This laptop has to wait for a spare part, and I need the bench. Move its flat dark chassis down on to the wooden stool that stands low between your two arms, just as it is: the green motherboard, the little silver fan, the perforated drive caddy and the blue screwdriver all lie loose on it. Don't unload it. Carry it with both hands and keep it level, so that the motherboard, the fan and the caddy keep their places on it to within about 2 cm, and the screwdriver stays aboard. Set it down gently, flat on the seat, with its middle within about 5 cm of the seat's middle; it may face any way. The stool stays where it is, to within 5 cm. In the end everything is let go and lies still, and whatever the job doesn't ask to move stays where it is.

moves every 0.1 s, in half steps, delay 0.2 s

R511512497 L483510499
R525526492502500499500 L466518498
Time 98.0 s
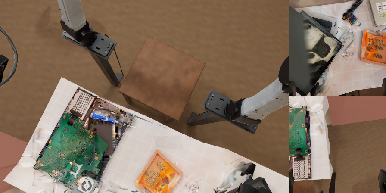C580 R400624287476589460412498547098 L556625203475588461413498549098

R548548486504500499491 L434536497502498499500
R563558481504502499491 L413544495501496498500
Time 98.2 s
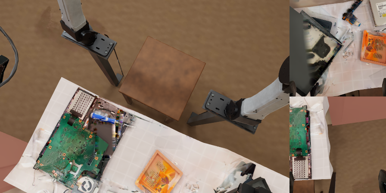C580 R402626286478589461411498546098 L554627203475589461414498550098

R578570476502504499485 L387558492501492498492
R586580472502508499490 L373568488501488498492
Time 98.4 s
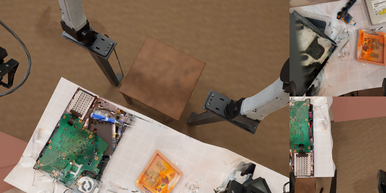C580 R408632285481591463410498543090 L546630205475590464415498553098

R592584466502512499486 L365574489501484498492
R593582462500514500490 L362572487500482500500
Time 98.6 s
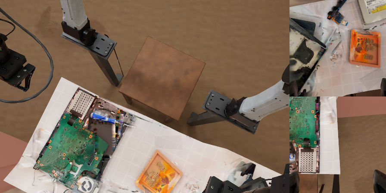C580 R417639283483592465408498540081 L536636206476591466417498555091

R592580460498518501486 L361570490498482501494
R592578460498520501490 L362570494498482501495
